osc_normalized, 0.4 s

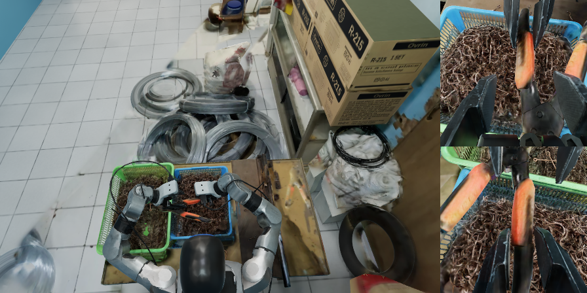R 297 38 132, -7 73 -68, 98 17 8, 20. L 293 97 151, 9 -77 -64, -99 -14 2, 50. Camera -99 -47 1057, 57 -1 -82, -6 -100 -3

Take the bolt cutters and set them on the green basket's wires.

[0.000, 0.000, 0.000, 0.000, 0.000, 0.000, 1.00, -0.003, -0.011, -0.049, 0.000, 0.000, 0.000, -0.20]
